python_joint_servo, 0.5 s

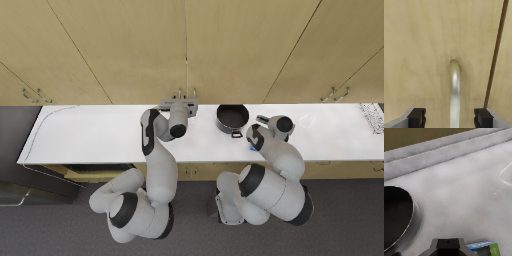R joints -20 -26 -16 -164 -10 171 45, 374 -533 295, 49 -24 -84, -44 -90 0, 0. L joints 36 -48 -67 -148 3 184 -5, 464 10 435, 93 1 -37, 1 -100 -2, 45. Camera -160 -46 1230, 48 -1 -88, -1 -100 1
right.servo_j([-0.344, -0.451, -0.288, -2.858, -0.178, 2.989, 0.778])
right.gripper.move(0.000)
left.servo_j([0.636, -0.845, -1.170, -2.586, 0.055, 3.218, -0.083])
left.gripper.move(0.045)

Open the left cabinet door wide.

right.servo_j([-0.344, -0.452, -0.288, -2.858, -0.179, 2.989, 0.781])
left.servo_j([0.662, -0.824, -1.190, -2.565, 0.056, 3.221, -0.089])
left.gripper.move(0.028)
